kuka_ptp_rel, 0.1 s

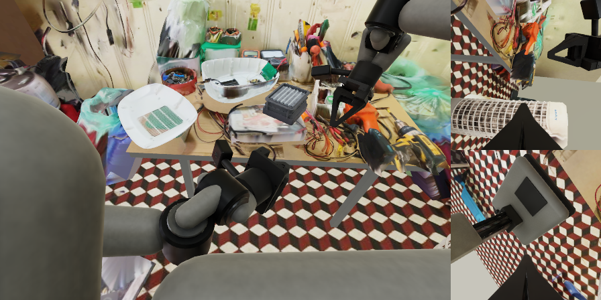R joints -78 41 -69 -75 23 69 -98, 465 -200 163, -40 43 -81, 55 -60 -59, 0. L joints -42 60 -97 -150 114 -41 9, 336 -55 162, 66 -69 -31, 18 -26 95, 0. Torso joints 360. Base. Camera 63 62 500, 69 -1 -73, -2 -100 -1

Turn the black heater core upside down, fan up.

SET_base({forward 4.7, left -2.0, turn_left 0.15})
